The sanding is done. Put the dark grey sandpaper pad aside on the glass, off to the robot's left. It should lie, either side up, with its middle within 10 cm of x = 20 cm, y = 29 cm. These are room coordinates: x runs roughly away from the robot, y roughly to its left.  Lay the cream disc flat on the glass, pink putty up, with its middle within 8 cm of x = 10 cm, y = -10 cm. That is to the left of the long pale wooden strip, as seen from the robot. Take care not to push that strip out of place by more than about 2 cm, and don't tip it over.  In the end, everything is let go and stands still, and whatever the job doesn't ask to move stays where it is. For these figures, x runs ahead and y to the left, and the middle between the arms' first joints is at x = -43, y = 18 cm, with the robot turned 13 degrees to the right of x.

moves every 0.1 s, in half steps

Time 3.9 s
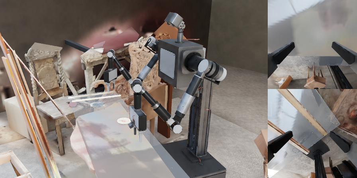C520 R454696787501600499541500591082e504693795 L507695586501600501466500594082e563686601

R499500497e500500500
R496498488498504499500e496496492
R490498480496510499500e496494488
R487498472496514501500e493492483
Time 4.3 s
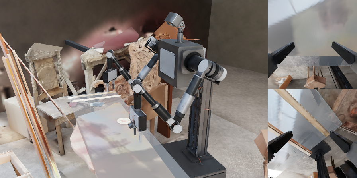C520 R452697785501600499547501588082e504693794 L507695587501600501466500594082e563686601

R481498463496518501500e493492478
R478498456494522498500e490488475
R475498451494526498500e489486471
R474498444494528498500e490486469
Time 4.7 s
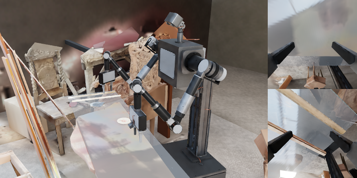C520 R446698777501600496563502578082e502690790 L507695587501600501466500594082e563686601

R474498437494528498500e490484469
R473498435494530498500e491482467
R474498431492532497500e489482466
R475496427492532497500e489480466
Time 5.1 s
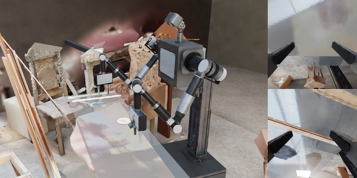C520 R440699763501600492580504560082e500687783 L507695587501600501466500594082e563686601

R475494427494532498500e490478464
R479494424493532495500e490478464
R483494424493532495500e489478466
R484492426495532496500e491478467
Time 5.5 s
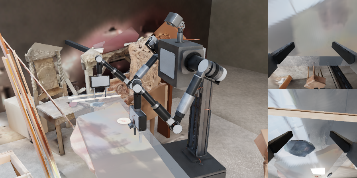C520 R434699748500599488593504536082e498683777 L507695587501600501466500594082e563686601

R487492429495530496500e493478468
R490492433494526494500e494480470
R493492438496524494500e492480474
R496492445497522497500e496484477
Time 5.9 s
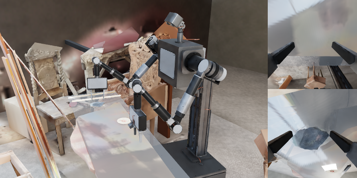C520 R431699736501599486599501515082e496679772 L507695587501600501466500594082e563686601

R498492452495518496500e499486480
R500492460495514496500e498488482
R500492470499510497500e498490487
R502492482498506499500e499494491
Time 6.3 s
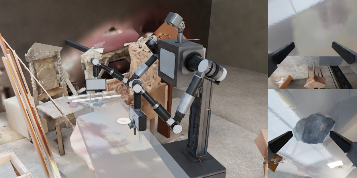C520 R431699729501599484600500505082e495677769 L507695587501600501466500594082e563686601

R504492489e501498496
R505494493
R502494494
R502494494
R504494495
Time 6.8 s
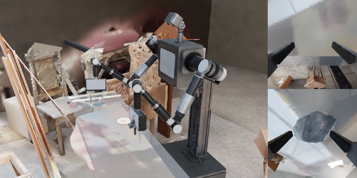C520 R431698728501599484600500505082e496677769 L507695586501600501466500594082e563686601

R503496497
R501498496
hold
hold
hold
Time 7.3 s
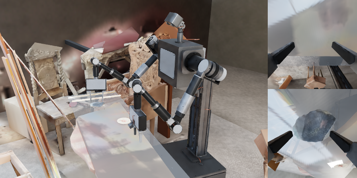C520 R431698728501599483600500505082e496677769 L507695586501600501466500594082e563686601

R499508502500500500460
R499518502500500500460
R499518502500500500466
R502516501500500500476
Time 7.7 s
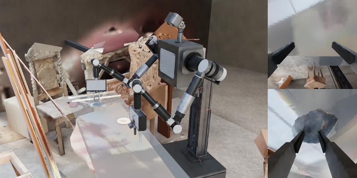C520 R431700728501599483600500504027e496678769 L507695586501600501466500594082e563686601

R502512501500500500492e493508519
R500512500e490508522
R498510499
R502506494
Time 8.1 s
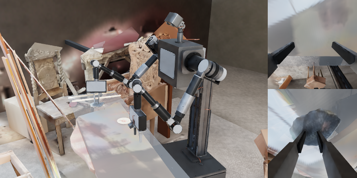C520 R431702728500599483600500505023e496679772 L507695586501600501466500594082e563686601

R505502485498500499500
R507500475
R508500471496498499500
R508500471e497500503
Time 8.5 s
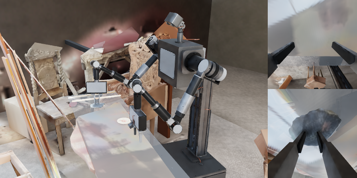C520 R432703722501598481600500505023e497679770 L507695586501600501466500594082e563686601

R508500473496500501500e495502507
R505500474
R507502475498500499500
R506500477
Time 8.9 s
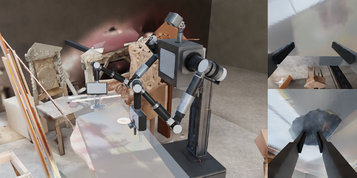C520 R433703717501598479600500505023e497679769 L507695586501600501466500594082e563686601

R506500477496500501500
R508500473e496500505
R508500473498500499500e491498507
R504500476498500499500
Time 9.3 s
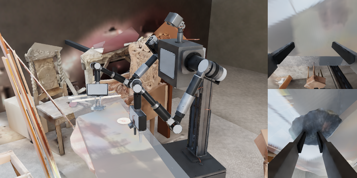C520 R435703711501597476600500505023e497678769 L507695586501600501466500594082e563686601

R505500474496500499500
R506500472
R508500473496500501500
R507500475e495502507
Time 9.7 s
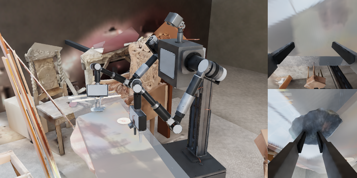C520 R436702705501596473600500505023e498678767 L507695586501600501466500594082e563686601

R506500477e488500509
R504500476497498501500
R505500474
R507500475496500499500
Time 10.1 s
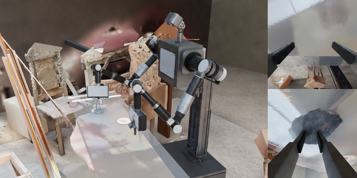C520 R437703700501596471600500505023e497677767 L507695586501600501466500594082e563686601

R508500473
R508500473498500499500e492498505
R508500471496500501500e488498509
R503502480
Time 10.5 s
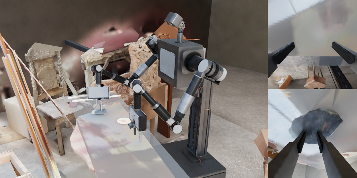C520 R439702694501595468600500505023e496677767 L507695586501600501466500594082e563686601

R506500479
R505500474496500499500
R508500473e493498502
R508500473498500499500e490496505
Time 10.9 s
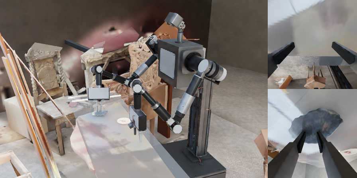C520 R440702688502594466600500505023e496676765 L507695586501600501466500594082e563686601

R505500474497500501500
R505500474496500501500
R508500473
R506500477498500499500
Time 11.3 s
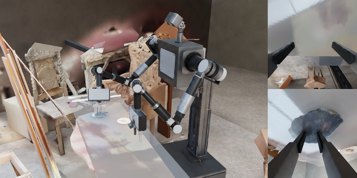C520 R441703683502593464600500505023e496675764 L507695586501600501466500594082e563686601

R506500477496500499500e490496505
R508500473e489496507
R504502476497500501500
R507500475
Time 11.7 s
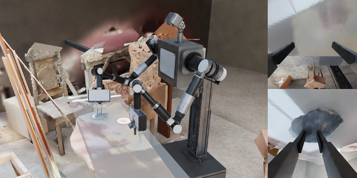C520 R442702677501592462600500504023e495674764 L507695586501600501466500594082e563686601

R508500473498498499500
R508500471496498501500
R508500473e493496502
R506500477498500499500e487494506
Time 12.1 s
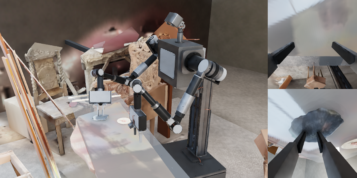C520 R444702671502591459600500505023e495673762 L507695586501600501466500594082e563686601

R503500480498500499500
R506500477496500499500
R508500473
R508500473497500501500
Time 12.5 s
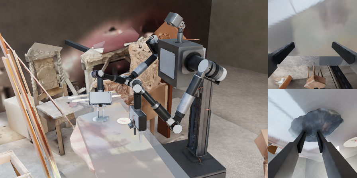C520 R445702666502590457600500505023e495671761 L507695586501600501466500594082e563686601

R508500471496500501500e494496500
R510502474e491494501
R506502477497500501500
R506498477
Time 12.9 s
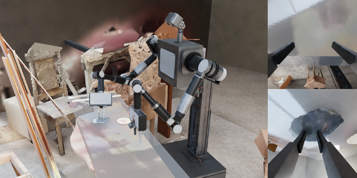C520 R446702660502589454600500505023e494670760 L507695586501600501466500594082e563686601

R508500477498500499500
R508500473496500499500
R508500473
R510500474497498501500e492492497
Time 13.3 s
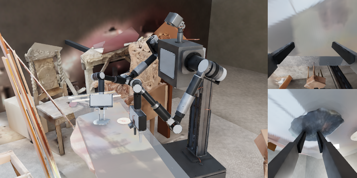C520 R448702654502588452600500505023e495669757 L507695586501600501466500594082e563686601

R510500474496498501500e491494501
R507500475
R507500475498500499500
R508500477496500499500
